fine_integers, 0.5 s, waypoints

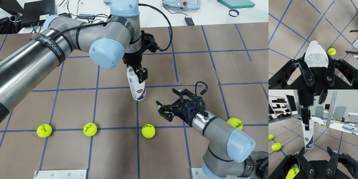R 406 -122 210, 70 51 -50, 59 -80 0, 87. L 498 -3 225, -12 -7 -99, -80 -59 14, 73. Camera 178 -12 791, 41 3 -91, -2 -100 -4
40626,-12243,20959,-23566,-7791,-13624,8707,49838,-255,22547,26935,-13661,-1146,7296

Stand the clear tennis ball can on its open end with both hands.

39209,-24237,20135,-27048,-8863,-8127,8714,49778,-375,18155,28050,-14230,-138,3226
